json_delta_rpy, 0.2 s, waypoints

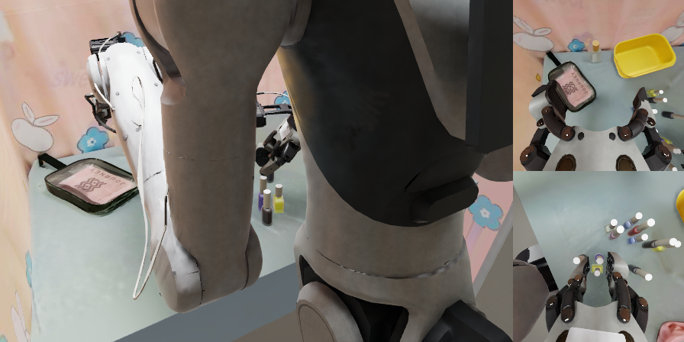R 249 38 114, 20 58 -79, 94 -34 0, 30. L 453 248 212, 80 -11 -59, -12 -99 3, 121. Camera -340 380 582, 72 -40 -57, -48 -88 1

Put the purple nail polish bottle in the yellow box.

{"right": {"position": {"x": -0.9, "y": -3.6, "z": -10.9}, "grip": 0.24}}
